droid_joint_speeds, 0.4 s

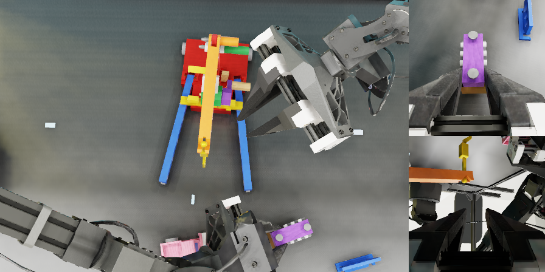R joints -14 -12 29 48 49 107, 28 -57 223, -36 65 -67, -88 -48 0, 20. L joints -22 34 8 89 35 -114, -102 -110 61, 32 -78 -54, -93 -37 -3, 22. Camera -149 -10 780, 27 2 -96, 3 -100 -1

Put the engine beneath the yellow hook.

[0.00, 0.00, 0.00, 0.00, 0.00, 0.00, 0.63, 0.04, -0.45, 0.36, -0.60, -0.61, 0.92, 1.00]
